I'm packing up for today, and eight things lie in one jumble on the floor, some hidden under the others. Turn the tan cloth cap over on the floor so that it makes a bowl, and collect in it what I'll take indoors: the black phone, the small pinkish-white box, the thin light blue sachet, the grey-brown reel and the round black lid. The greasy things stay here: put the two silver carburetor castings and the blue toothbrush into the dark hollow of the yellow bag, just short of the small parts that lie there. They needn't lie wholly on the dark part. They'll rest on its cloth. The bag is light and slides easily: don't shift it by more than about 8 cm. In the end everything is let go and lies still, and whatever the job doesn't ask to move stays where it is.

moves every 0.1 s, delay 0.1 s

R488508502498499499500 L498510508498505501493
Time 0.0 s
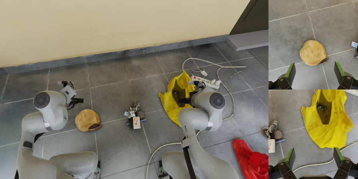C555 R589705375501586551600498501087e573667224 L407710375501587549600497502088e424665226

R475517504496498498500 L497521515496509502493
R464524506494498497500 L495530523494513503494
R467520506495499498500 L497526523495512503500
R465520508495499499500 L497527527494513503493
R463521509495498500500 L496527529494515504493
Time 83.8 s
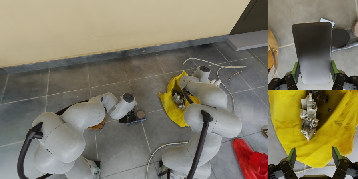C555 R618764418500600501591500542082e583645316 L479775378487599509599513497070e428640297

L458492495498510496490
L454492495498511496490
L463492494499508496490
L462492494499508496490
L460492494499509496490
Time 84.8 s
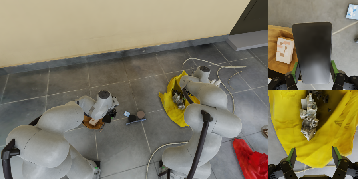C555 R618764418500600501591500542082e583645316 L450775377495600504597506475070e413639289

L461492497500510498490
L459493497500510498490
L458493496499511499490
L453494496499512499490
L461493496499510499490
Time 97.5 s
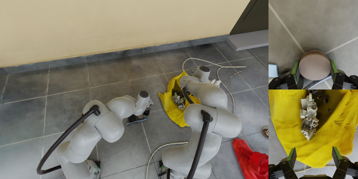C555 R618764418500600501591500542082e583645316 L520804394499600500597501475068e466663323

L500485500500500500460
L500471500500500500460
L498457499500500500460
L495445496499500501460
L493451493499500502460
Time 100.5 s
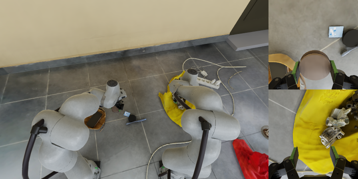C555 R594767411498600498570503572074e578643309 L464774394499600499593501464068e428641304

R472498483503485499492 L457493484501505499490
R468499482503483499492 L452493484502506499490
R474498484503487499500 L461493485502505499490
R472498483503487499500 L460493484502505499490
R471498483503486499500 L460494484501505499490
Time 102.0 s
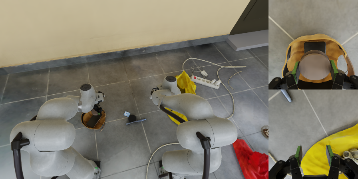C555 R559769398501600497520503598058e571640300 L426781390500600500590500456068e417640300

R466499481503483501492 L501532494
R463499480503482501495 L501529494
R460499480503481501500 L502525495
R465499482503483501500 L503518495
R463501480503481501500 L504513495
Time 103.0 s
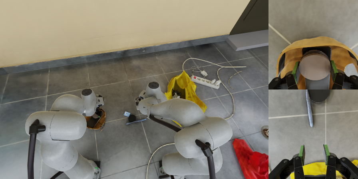C555 R532773387501600498478502598039e566640297 L425792389500600500590500456068e425643309

R469519485503494501500 L505502496500501500514
R475520488502497501500 L504502496500501500513
R480519491 L503502496500501500513
R485517494 L501502496500500500508
R488514495 L499501497
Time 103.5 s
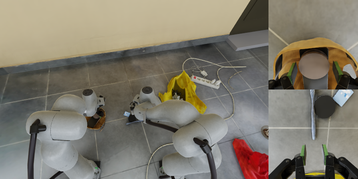C555 R523778382500600498473502596039e565641300 L427792389500600500589500454081e425643309

R490512496 L498501498
R491510497
R491509497503500499500
R492508497503499499500
R492508497503499499500
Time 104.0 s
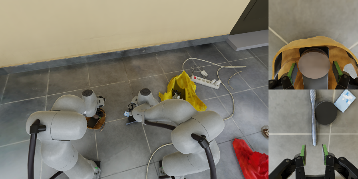C555 R519782381499600497473502596039e564641303 L426793388500600500589500455081e425643309

R495506499503499499500
R497504500503499499500
R499503500503499499500
R499502501503499498500
R499502501504499498500
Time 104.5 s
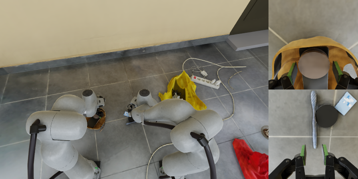C555 R518783381499600497473502596039e563642304 L426793388500600500589500455081e425643309

R499502501503500498500
R499502499
R500502498
R502501499
R503500500
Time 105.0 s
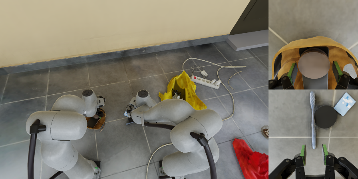C555 R517783381500600500473501596039e563642304 L426793388500600500589500455081e425643309

R503500500
R502499500
hold
hold
hold
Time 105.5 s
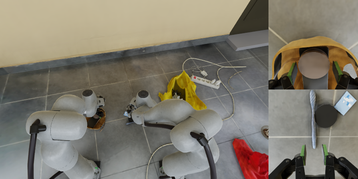C555 R518784381500600500473500596039e563642305 L426793388500600500589500455081e425642309

R500509500 L500494500
R501520500501499501500 L500488500
R500529500 L500473500
R500535499 L501458500
R499531500 L501455498
R498530501 L501447497
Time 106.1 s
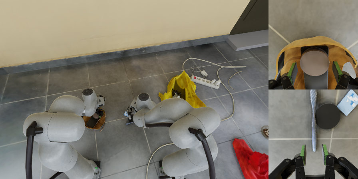C555 R519791380500600501472499596039e562643310 L427787389499600500589501454081e421642305

R497529502 L498444495
R497525502 L495448495
R496522503 L493461496
R496519503 L492475496
R496513504 L492486496
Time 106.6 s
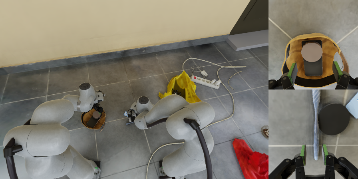C555 R519800379500600501472499596039e561646317 L428773389503600501589498454081e412640294

R496509505 L492492496499499503500
R496506506 L492494496499500504500
R497504506 L492494496499500504500
R497504505 L493493497
R497505505 L495493499
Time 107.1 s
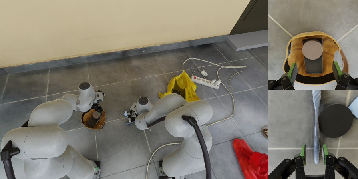C555 R519801380500600501472499596039e561647320 L427773388500600500589500454081e411640292

R497505505 L497494500
R497506504 L499496500
R497505505
R497504505
R497503505499501500460 L501502500
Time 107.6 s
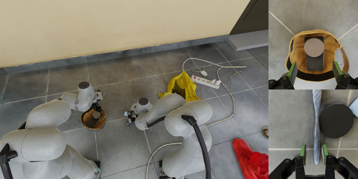C555 R519802379500600501472499596039e561648320 L426771388500600500589500454081e410640290

R497503505499501500460 L501502500
R497503504499500500461 L501502500
R499503502499500500478 L500502500
R500502500499500499487 L500502500
R501502499499500499487 L500502500
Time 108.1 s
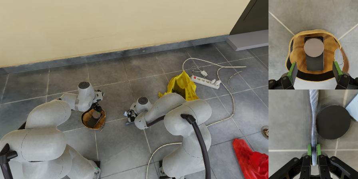C555 R518802381499600501472499596013e560648321 L426771388500600500589500454081e410640290

R501502499499500499487 L500502500
R501502498 L500502500
R501502498 L500502500
R501502498 L500502500
R501502498 L500502500
R501496498 L500502500
R501489498 L500502500
R501474498 L500502500
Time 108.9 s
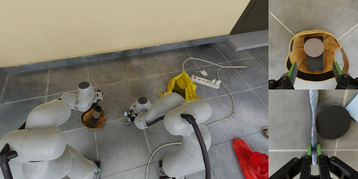C555 R518802381500600501472499596013e560648320 L426771388500600500589500454081e410640290

R501462498 L500502501
R500455498
R502452497
R504455495
R505462494
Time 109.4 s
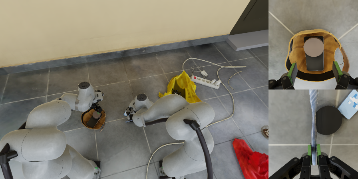C555 R517793382501600500473500596013e561645315 L426771388499600500589500454081e410640291

R505469493
R505475492 L501500502
R505478492 L501499502
R504480492 L500499502
R504480492 L500499502
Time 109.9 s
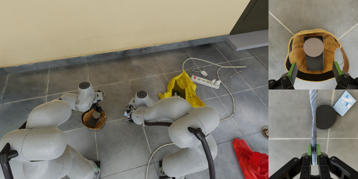C555 R517786383502600500473500596013e562643308 L426771388499600500589500454081e410640291

R504480492 L500499502
R503481492 L500499502
R503483492
R503486492
R503488492
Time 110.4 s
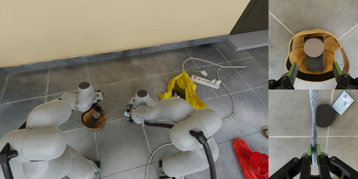C555 R517783383502600500473500596013e563642305 L426771388499600500589501454081e410640291

R503490492
R503490492
R503491493
R504492495
R503495497
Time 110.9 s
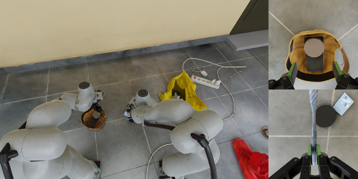C555 R518781381500600500472500596013e563641303 L426771388499600500589501454081e410640291

R501498499
hold
R498502501
R498503502
R498503502
R498503502
R498503502
R498503502
R498503502
R498502502
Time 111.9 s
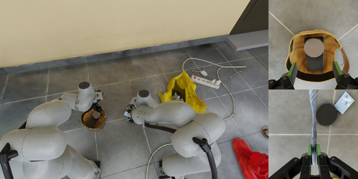C555 R519780380500600500472500596013e564641300 L426771388499600500589501454081e410640291

R498501502
R498500503
R498499503
R499499502
hold
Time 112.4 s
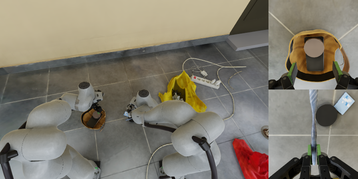C555 R518780381500600500472500596013e564641301 L426771388499600500589501454081e410640291

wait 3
R508488503500502500490
R516475506500503500490
R520468507500504500490
R532469509500509499490
R540474509501515499490
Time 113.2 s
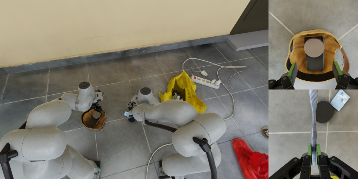C555 R522776384499600500477500597013e565641299 L426771388499600500589501454081e410640291

R539482506500515499490
R542489506500517499490
R544493506500518499490
R546495506500520499490
R536496502500515499490
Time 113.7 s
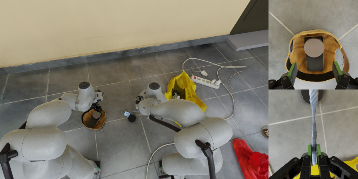C555 R536772390499600500496500600013e567640297 L426771388499600500589501454081e410640291

R536496502500515499490
R538496503500516499490
R543496506500518498490
R535496503500514498490
R536496505500514498490 L500496500
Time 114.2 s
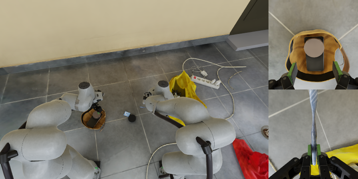C555 R550772394498600501515500599013e569640298 L426771388499600500589501454081e410640291

R538496507499515498490 L500491500
R543496511499517498490 L500486500
R535497509499513498490 L500487499
R536498510499514498490 L507479498500498500500
R538500512499515497490 L515472496500497499500
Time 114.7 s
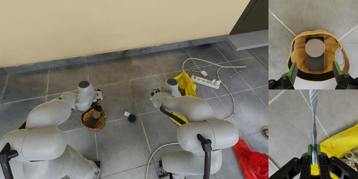C555 R563771398497600502532499595013e572640299 L426769389499600500589501455081e410640290

R543500514498517497490 L521464495500497499500
R535500511498513497490 L518468494
R537501512498513497490 L526478493500495498500
R540501512498514497490 L534490492500491498500
R545500514498517497490 L543498492500488499500
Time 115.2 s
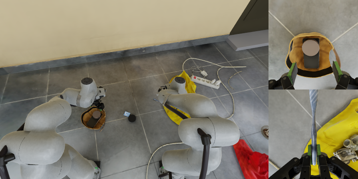C555 R576771403497600502549500587013e574641302 L433763390499600500592501460081e410640288

R537500510498513497490 L535500492500491499500
R538500511497513496490 L535504494500492500500
R539500512497514496490 L535509496500491500500
R544500514497516496490 L541512498500489500500
R536500511497513497490 L532511500500492500500
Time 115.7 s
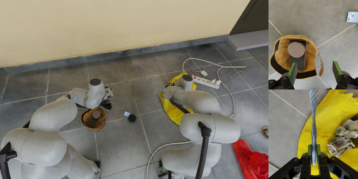C555 R589771408497600503564500577013e577642307 L448763387500600500596500472081e413640290

R539501511497513497490 L534511502500491500500
R541501512497514497490 L536511504500490500500
R545501514497517497490 L542511505501489500500
R536500511497513497490 L533509505501492500500
R537501511497514497490 L536510505501491500505
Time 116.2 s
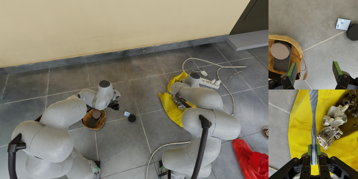C555 R604771413497600502577500564013e580644313 L461767387500600499598500482081e419640295

R538501512497515497490 L538511505501490500505
R543501514497517498490 L543511505501489500500
R543503513497517498490 L548513504501488500500
R540507513497517498490 L550514504501488500500
R535509512497517498490 L550515505501488500500
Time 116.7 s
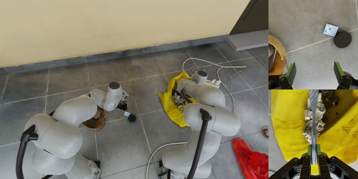C555 R618772418498600502587500548013e584647319 L477771386500600499600500496086e427641300

R525515510497512499490 L549516505500487500500
R519520508498508499490 L548516506500486500500
R514523506498504499490 L547516506500486500500
R509518505499503499490 L534512506501490499500
R505518504 L527517506501493499500
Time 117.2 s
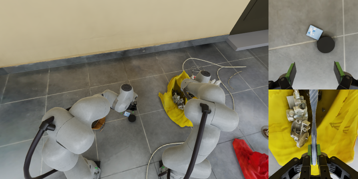C555 R626778420499600500592501540013e587651325 L494776386499600499599501511086e438643306

R503517503 L520520505501495499500
R501516502 L517521505501495499500
R501515502 L516520504501496499500
R500513502 L515517504501497499500
R500511502 L513513504
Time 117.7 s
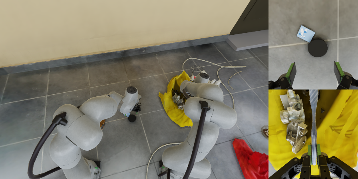C555 R626784420500600500592500540012e588653329 L500783387499600499599501516086e444646310

R500509502 L509508503
R500509502 L506504503
R499509501 L503501503
R499509501 L502499503
R499509501 L502499502
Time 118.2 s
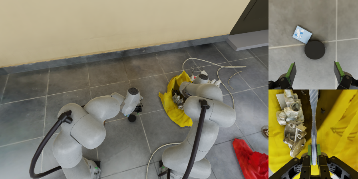C555 R626788420500600500592500540012e589654331 L501785387499600500599501516086e447648312

R499508501 L502500502
R499506501
R499503501
R499501501500502500514
R499501501500502500512
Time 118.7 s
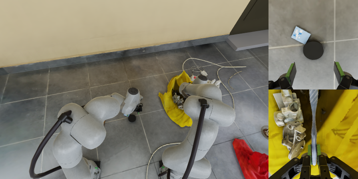C555 R627790420500600500592500540012e589655332 L502785387500600500599500517086e447648312

R499500501500502500512
R499500501
hold
hold
hold
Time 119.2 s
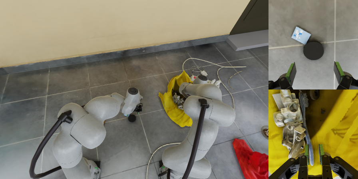C555 R627790420500600500592500538024e589655332 L502785388500600500598500517086e447648312

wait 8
R500495500 L499510498
R500489500 L498521496
R500474500 L497529495
R499461498 L497533495
R498455495 L497529496
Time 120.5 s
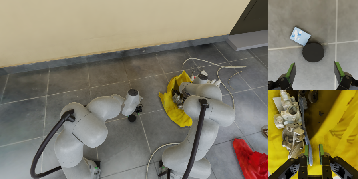C555 R627787422500600501592500538024e589654331 L502791387500600501598500518086e450650314

R498447493 L498527498
R498445491 L498525499
R499449490 L498522499
R499449490 L498518499
R500449490 L499514500
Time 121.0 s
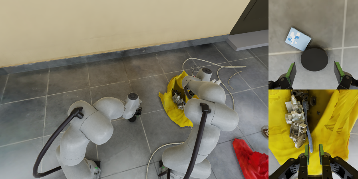C555 R626769423499600502592500538024e587650324 L501801386500600500598500519086e454653318

R501452490 L500510500
R502465490 L500506500
R502479490 L501504501
R503491490 L501503501
R503497490 L501502501
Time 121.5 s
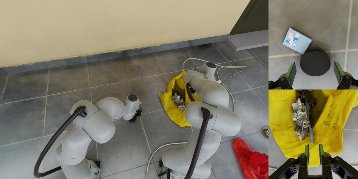C555 R625758423498600502592501538024e585647319 L501803386500600500598500519086e456655319

R504498491 L500503501
R503497493 L500503501
R501497495 L500503501
R499497497 L501503501
R498498498 L501502501
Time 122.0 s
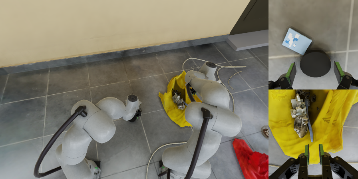C555 R627757421500600500592500538024e585647318 L501804386500600500598500519086e456655320

R498500499 L501501501
R499501499 L501500502499501500460
L501500502499501500460
L501500502499501500460
L500501501499501500460
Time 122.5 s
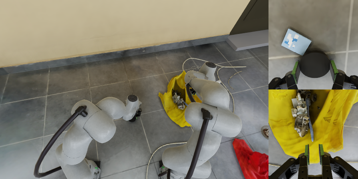C555 R626757420500600500592500538024e585646317 L502804387500600501598500518068e456655320

L499501499499501501460
L499501498499500501460
L499501498
L499501498
L499501498
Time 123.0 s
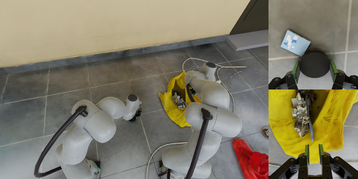C555 R626757420500600500592500538024e585646317 L502804387500600500598500517068e456655320

hold
L499494499
L499487499
L499472499
L499458500
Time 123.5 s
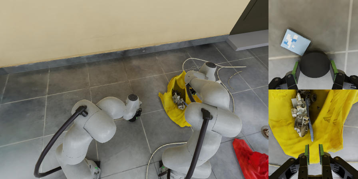C555 R626757420500600500592500538024e585646317 L502804386500600498598501517068e456655320

L499448500
L498453499
L497455497
L495461496
L494465495
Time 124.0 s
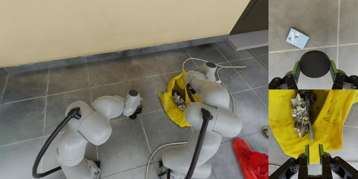C555 R626757421500600500592500538024e585646317 L503792388500600498599500517068e451651316

L494468495
L495471495
L495474495
L495476495
L495477495
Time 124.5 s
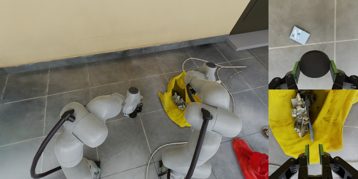C555 R626757421500600500592500538024e585646317 L503786387500600497599500517068e448649313

L495477496
L495477496
L495479496
L495482496
L495485496
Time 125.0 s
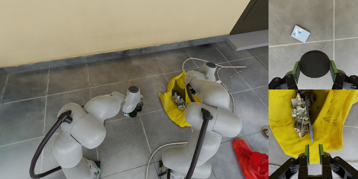C555 R626757421500600500592500538024e585646317 L503783387500600497599500517068e446647312

L495487496
L494487496
L495488496
L496491495
L496495495
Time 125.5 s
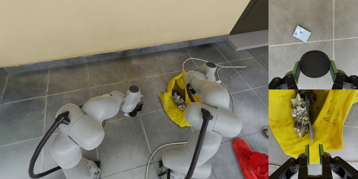C555 R626757421500600500592500538024e585646317 L502780387499600499598501518068e445646310

L497499497
L499502499
L500503501
L502503503
L502502503
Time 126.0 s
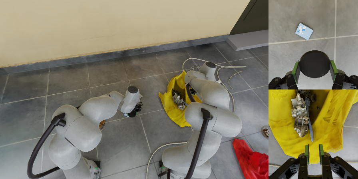C555 R626757421500600500592500538024e585646317 L501779386500600499598501518068e443645309

L502502504
L502502504
L502502504
L502502504
L502502504
L502502503
L502502503
L502502503
L501502502
L501502502
L501502502
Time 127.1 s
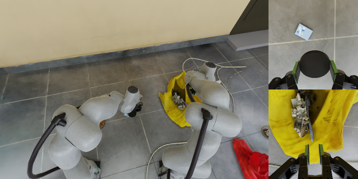C555 R626757421500600500592500538024e585646318 L501779386500600500598500518068e443646309

L501501501
hold
hold
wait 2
L485486497500502500490
L470473495500504500490
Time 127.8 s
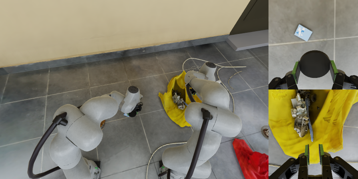C555 R626757421500600500592500538024e585646318 L501780387499600500598501518068e443645309

L456473492500506499490
L445474485499508499490
L439480478498509498490
L453486476498507498490
L455490475498507498490
